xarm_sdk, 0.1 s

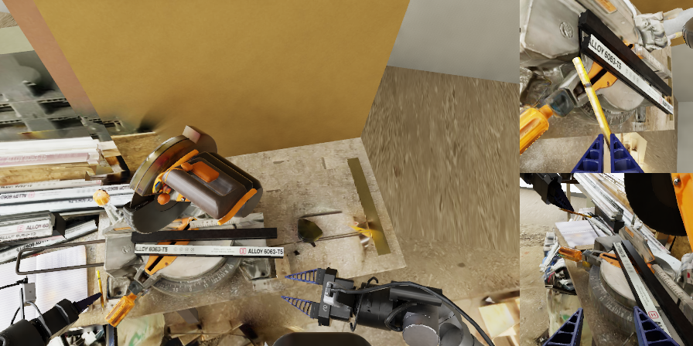R 292 0 277, 25 95 -18, 96 -22 14, 43. L 293 458 207, 69 -50 -52, 17 -58 79, 8. Camera 67 56 1196, 50 0 -87, -1 -100 -1
right.set_servo_cartesian([291.6, 0.3, 277.2, 142.2, -76.7, 114.1])
right.set_gripper_position(352)
left.set_servo_cartesian([293.1, 458.4, 206.5, 123.1, -18.6, 42.1])
left.set_gripper_position(64)

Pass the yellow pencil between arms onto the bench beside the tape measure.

right.set_servo_cartesian([291.6, 0.3, 277.3, 142.1, -76.6, 114.3])
right.set_gripper_position(342)
left.set_servo_cartesian([306.0, 420.9, 206.8, 117.5, -8.4, 45.4])
left.set_gripper_position(27)
